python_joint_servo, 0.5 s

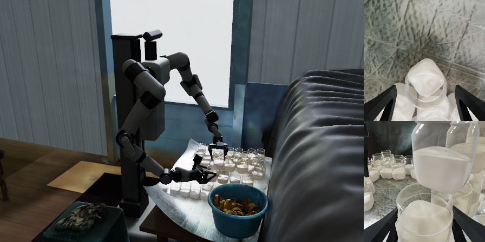R joints 35 25 -14 -91 0 -38 -21, 364 -48 129, 77 63 -8, 64 -77 0, 56. L joints -13 57 -55 -104 0 30 -29, 361 182 92, 9 -30 -95, -96 -28 -1, 68. Torso joints 480. Base. Camera 619 -1582 978, -25 91 -34, 97 26 0
right.servo_j([0.614, 0.442, -0.249, -1.593, -0.004, -0.658, -0.375])
right.gripper.move(0.056)
left.servo_j([-0.234, 1.001, -0.960, -1.814, 0.005, 0.517, -0.510])
left.gripper.move(0.068)
torso.move(0.480)
base.move(0.000, 0.000, 0.000)

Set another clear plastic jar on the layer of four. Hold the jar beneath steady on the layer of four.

right.gripper.move(0.050)
left.servo_j([-0.215, 0.964, -0.948, -1.760, -0.020, 0.492, -0.511])
left.gripper.move(0.069)
